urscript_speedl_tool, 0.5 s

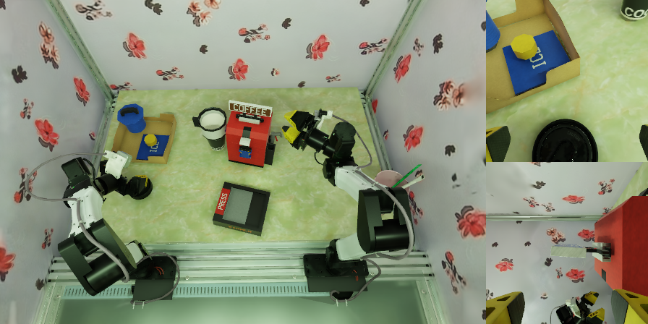R 131 721 547, -80 -1 60, 0 100 2, 60. L -377 850 442, 36 62 70, 89 1 -46, 93. Camera 985, -1 87 49, 100 1 0

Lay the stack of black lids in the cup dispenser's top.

speedl(in_tool([0.000, 0.000, 0.000, 0.00, 0.00, 0.00]), a=5) # right
rq_move(90) # right
speedl(in_tool([-0.115, -0.015, -0.018, 0.24, -0.22, -0.20]), a=5) # left
rq_move(0) # left
